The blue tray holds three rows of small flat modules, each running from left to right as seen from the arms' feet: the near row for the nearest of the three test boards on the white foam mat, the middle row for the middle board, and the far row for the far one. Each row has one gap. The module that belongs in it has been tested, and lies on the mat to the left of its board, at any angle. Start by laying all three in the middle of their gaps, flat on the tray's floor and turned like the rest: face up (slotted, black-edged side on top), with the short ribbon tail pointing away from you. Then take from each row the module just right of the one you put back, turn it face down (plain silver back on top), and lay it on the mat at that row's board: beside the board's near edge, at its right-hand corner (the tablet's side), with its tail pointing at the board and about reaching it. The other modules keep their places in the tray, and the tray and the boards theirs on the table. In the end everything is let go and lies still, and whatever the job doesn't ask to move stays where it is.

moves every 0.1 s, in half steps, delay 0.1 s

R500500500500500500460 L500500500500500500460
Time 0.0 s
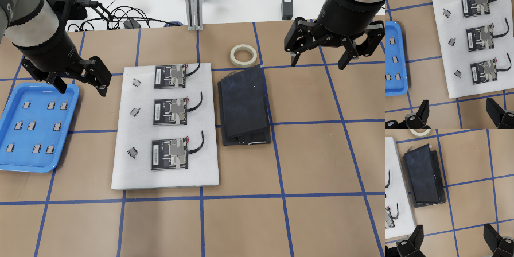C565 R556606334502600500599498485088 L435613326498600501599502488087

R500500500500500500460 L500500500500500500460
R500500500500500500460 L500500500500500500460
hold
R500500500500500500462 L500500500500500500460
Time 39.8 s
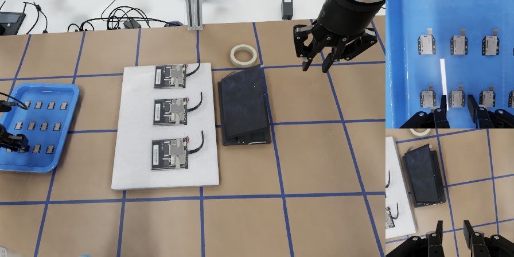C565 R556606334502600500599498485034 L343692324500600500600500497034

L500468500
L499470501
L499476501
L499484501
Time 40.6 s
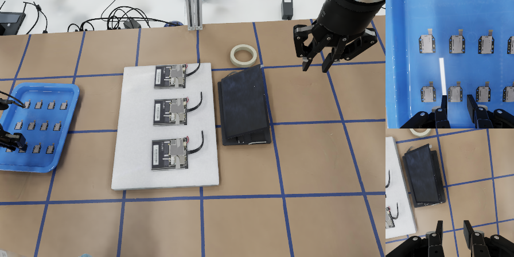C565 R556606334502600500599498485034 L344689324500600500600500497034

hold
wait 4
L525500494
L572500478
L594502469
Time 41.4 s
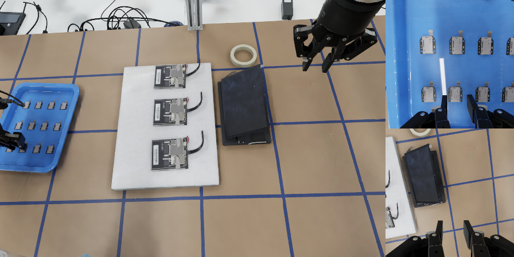C565 R556606334502600500599498485034 L344688324500600500600500498034

L583502472
L559502479
L535502487
L518502493
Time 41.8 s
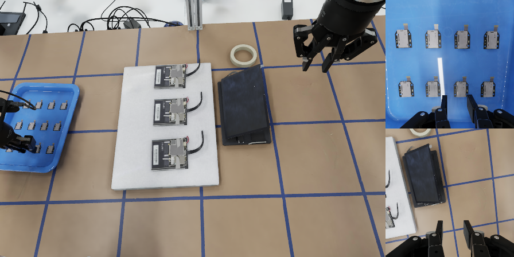C565 R556606334502600500599498485034 L354688321500600500600500498034

L507502496
hold
L494500500
L493500502
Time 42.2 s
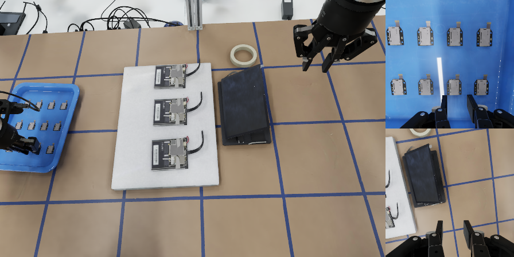C565 R556606334502600500599498485034 L356689320500600500600500498034

L493500502
L493500502
L494500503
hold
hold
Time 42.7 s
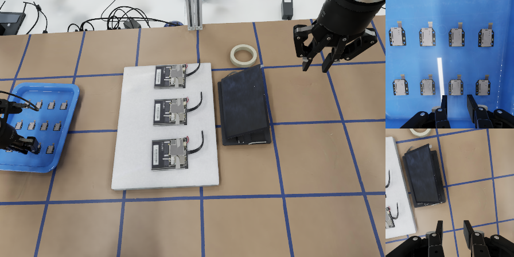C565 R556606334502600500599498485034 L355688320500600500600500498034

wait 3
L501508499
L501516499
L501520499
L501524499
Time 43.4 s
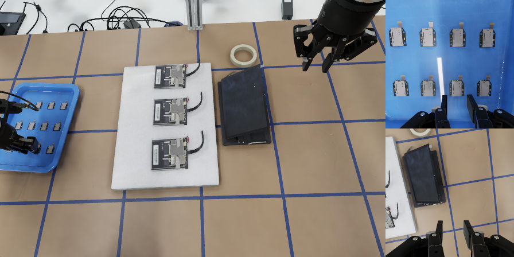C565 R556606334502600500599498485034 L355690320500600500600500498034

L501520499
L501516499
L501512499
L500508500
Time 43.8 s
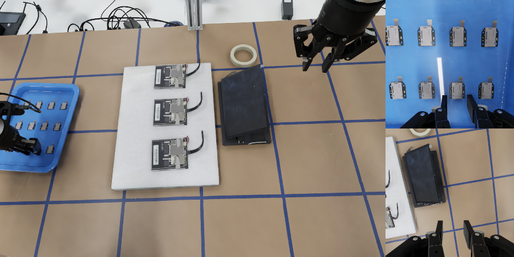C565 R556606334502600500599498485034 L355692320500600500600500498034

L500506500
hold
hold
hold
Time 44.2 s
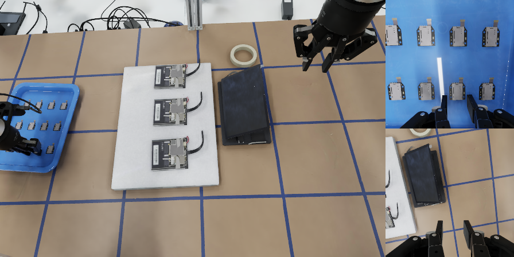C565 R556606334502600500599498485034 L355692320500600500600500498034

L501500499500500500466
L501500499500500500466
L501500499500500500466
hold
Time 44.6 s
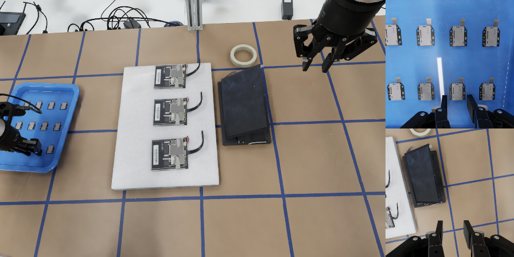C565 R556606334502600500599498485034 L355693320500600500600500498029

L500500500501500501475
L499498501501500501476
L499486501500500500476
L499474501500500500476
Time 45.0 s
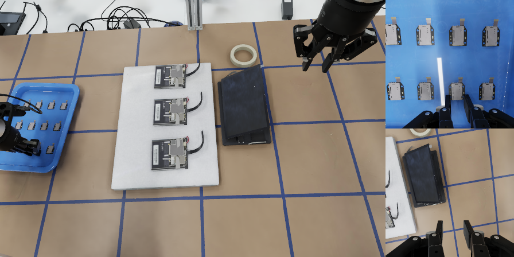C565 R556606334502600500599498485034 L355693320500600500600500498023

L500464500
L499456501
L499452501
L499450501
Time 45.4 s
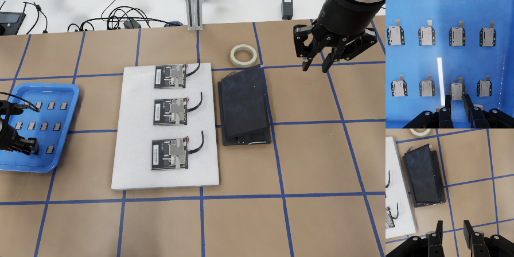C565 R556606334502600500599498485034 L355688320500600500600500498023

L499452501
L499464501
L499476501
L499486501
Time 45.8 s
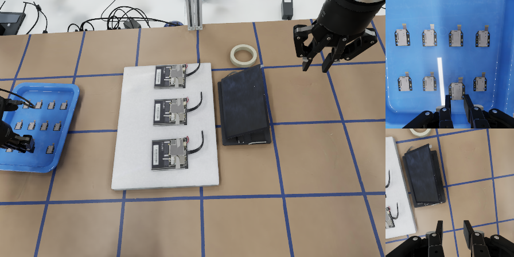C565 R556606334502600500599498485034 L355683320500600500600500498023

L499492501
L500496500
hold
hold
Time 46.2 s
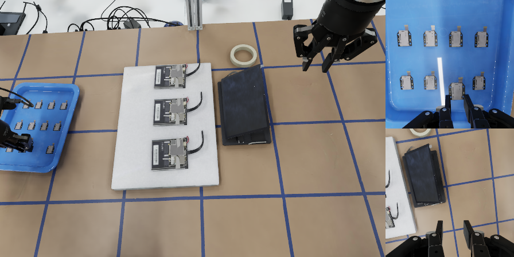C565 R556606334502600500599498485034 L355682320500600500600500498023

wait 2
L503504500
L510504501499504496490
L523506500496506490490
L538508498493512482490
L555508498490516473490
L571506496487518465490
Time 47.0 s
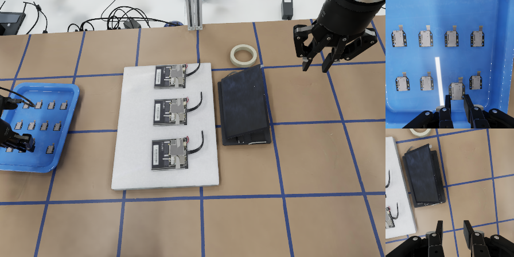C565 R556606334502600500599498485034 L358683320505600498600495495023

L586502494487522456490
L602496493485522449490
L614486491483524442490
L626474488483524437490
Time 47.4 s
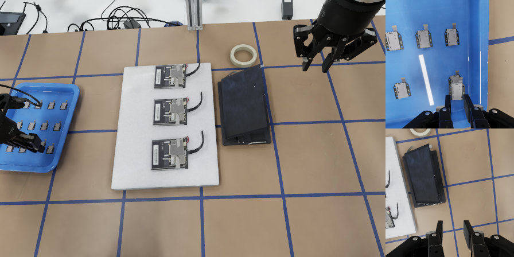C565 R556606334502600500599498485034 L367683319520598492597479488023

L634460488483524431490
L638444489483522428490
L641428492485518424490
L641412495486514422490
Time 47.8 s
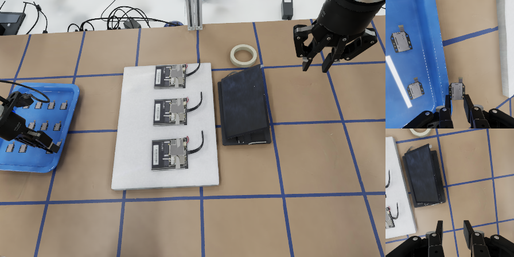C565 R556606334502600500599498485034 L383679318545588482586452481023

L640396499487510421490
L634382505487506421490
L626370513487500421490
L616360521487496424490
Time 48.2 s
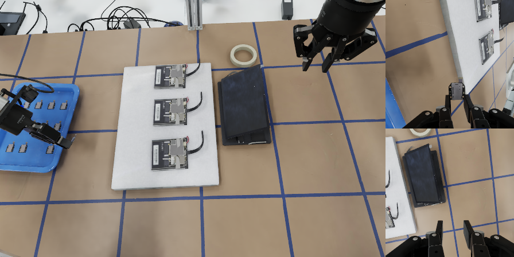C565 R556606334502600500599498485034 L400667317569568475565426480023

L607354528487490427490
L595352537489486431490
L584352545488484435490
L573358551488480441490
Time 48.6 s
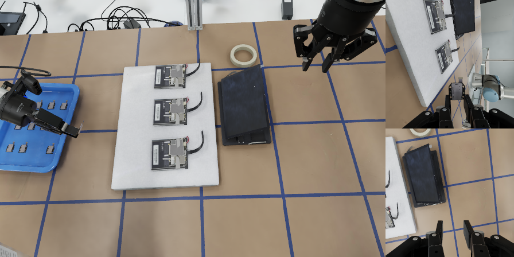C565 R556606334502600500599498485034 L413650320587542474539409486023

L562364554488478446490
L550374557488478452490
L542386557488478458490
L535398556490478465490
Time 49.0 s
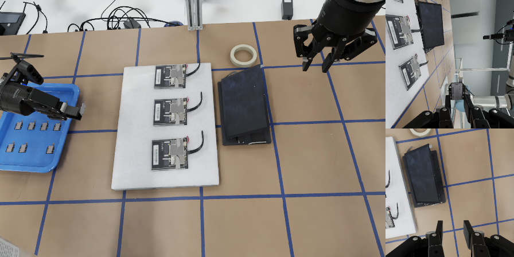C565 R556606334502600500599498485034 L421634326596519481518402493023

L528412552490480470490
L521428545491482475490
L515444537493486482490
L510460527494490486490
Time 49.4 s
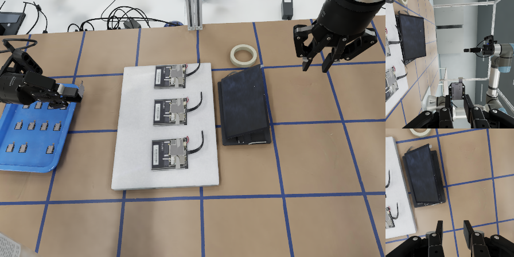C565 R556606334502600500599498485034 L424623332599505489505400498023

L507476518497494492490
L503486511499496496490
L503494506
L501496504
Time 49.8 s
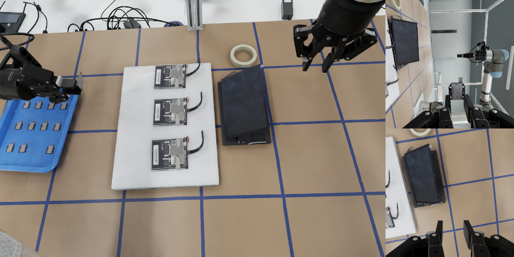C565 R556606334502600500599498485034 L425619335600501492501400499023

hold
R497502503
R487506510504502504500
R472514520510506507500
R452524532516510512500
R433532544523514519500
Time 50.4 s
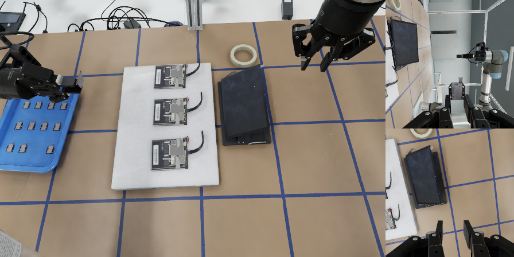C565 R555607335501600502599500484034 L425618335600500492500400499023

R413538552527518526500
R395538557533520532500
R379538559536522538500
R367534555536522543500
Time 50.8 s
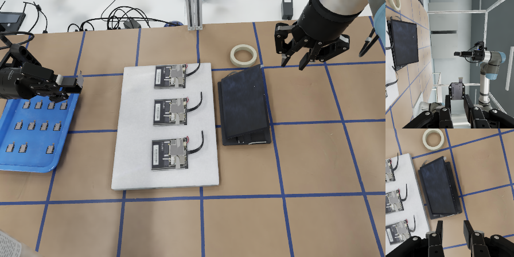C565 R545611341492599513597511478034 L425618335600500492500400499023

R358530546538520547500
R351522536536520552500
R349514524533516555500
R350506508532514556500
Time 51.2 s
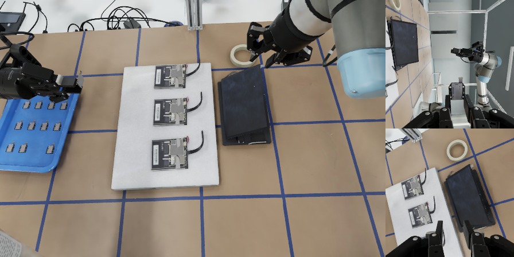C565 R529616348475592530590533473034 L425618335600500492500400500023

R354498493529510556500
R361492477526506556500
R371486464524504553500
R383484454521500551500
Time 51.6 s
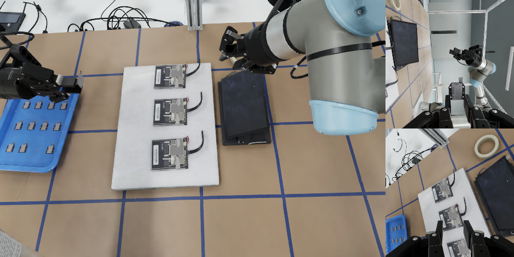C565 R511616348457580543579556474034 L425618335600500492500400499023

R397482448518498545500
R414482448513498538500
R431484453509496531500
R453488463506498523500
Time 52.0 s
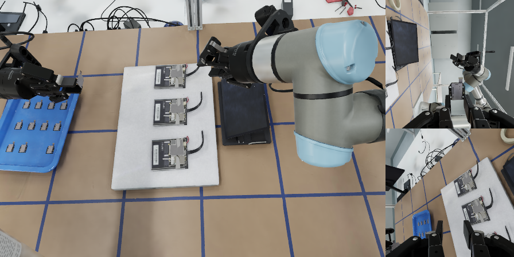C565 R498614342442565549565573480034 L425619335600500492500400499023

R468492475505498515500
R483494483503498508500
R490496490
R494498494
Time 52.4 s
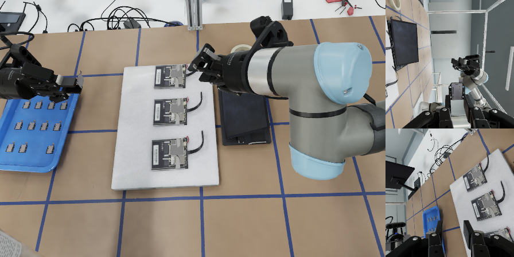C565 R494613339438561549561577481034 L425619335600500492500400499023

R497498497
hold
R492496503500500503500
R475486517503498508500
R445474536505496518500
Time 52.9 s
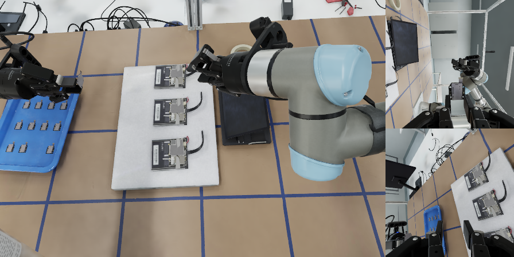C565 R493613339437560549560578482034 L425619335600500492500400499023

R410460558508492530500
R377452573508488541500
R347450578509482551500
R326454574509476556500
